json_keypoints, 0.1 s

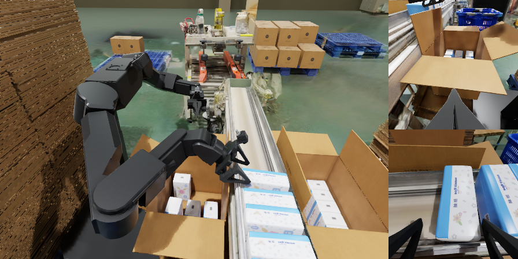R 491 -288 445, 84 -8 -54, -6 -100 5, 82. L 296 171 360, 13 -96 -26, -99 -13 0, 0. Camera 386 -788 933, -9 82 -56, 99 11 0
{"right": {"points": [390.4, -278.9, 509.8, 494.1, -237.1, 442.7, 488.1, -338.6, 447.6]}, "left": {"points": [280.8, 286.0, 391.2, 286.1, 169.7, 360.4, 305.9, 172.3, 360.5]}}

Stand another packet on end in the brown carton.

{"right": {"points": [408.4, -283.8, 498.5, 511.9, -250.2, 430.5, 504.3, -341.0, 435.1]}, "left": {"points": [280.8, 286.0, 391.2, 286.1, 169.7, 360.5, 305.9, 172.3, 360.6]}}
